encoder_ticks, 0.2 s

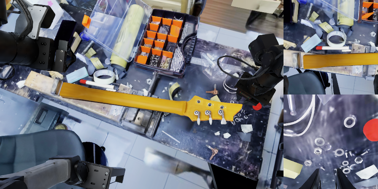R joints 18 117 87 -64 -6 44, 341 -183 56, -10 9 -99, -46 -89 -3, 20. L joints 12 78 98 -84 7 12, 278 350 314, 45 -2 -89, -2 -100 1, 98. Camera 70 40 721, 32 16 -93, 20 -97 -10
2248,3380,3033,1322,1975,2552,20,2187,2935,3160,1092,2123,2185,98

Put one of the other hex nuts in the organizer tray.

2209,3348,2994,1288,1949,2515,20,2187,2935,3160,1092,2123,2185,98
